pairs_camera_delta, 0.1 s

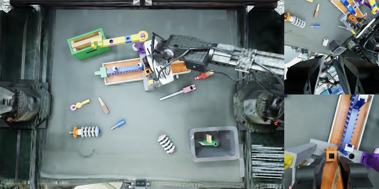R 24 -87 648, -23 17 96, -39 -92 7, 22. L -305 17 389, 69 6 73, 50 -76 -41, 27. Camera 717, 0 -7 -100

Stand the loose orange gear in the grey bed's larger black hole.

R: position x=+1 y=+1 z=+2 rotation rx=+0.0 ry=+0.1 rz=-0.1 grip=-22 | L: position x=+0 y=+0 z=+0 grip=+1
